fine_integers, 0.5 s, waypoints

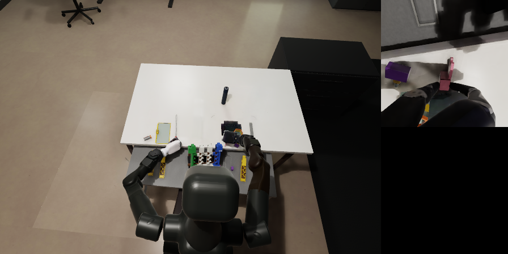R 602 -175 14, 34 -4 -94, 16 99 2, 14, tips -10 90 171, -11 126 185, -17 88 124, -37 96 123, -56 103 119. L 582 182 15, 93 4 -37, 4 -100 0, 21, tips -10 98 165, -12 147 168, 6 108 114, 22 106 114, 43 109 112. Camera -90 49 1281, 53 3 -85, 6 -100 1
60246,-17493,1407,2267,27801,-109,1415,-992,8984,17128,-1051,12630,18452,-1684,8844,12435,-3673,9636,12332,-5609,10289,11944,58170,18189,1495,-25781,-530,-17559,2081,-1032,9750,16470,-1180,14659,16820,614,10847,11382,2244,10630,11374,4280,10865,11247

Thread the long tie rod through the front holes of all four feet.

60197,-17711,2856,2281,27789,-132,0,-992,8981,17130,-1051,12629,18451,-1684,8844,12435,-3672,9637,12327,-5608,10289,11944,57203,18416,5346,-26103,-874,-17587,0,-1033,9735,16474,-1180,14660,16821,614,10847,11382,2244,10630,11374,4280,10865,11247
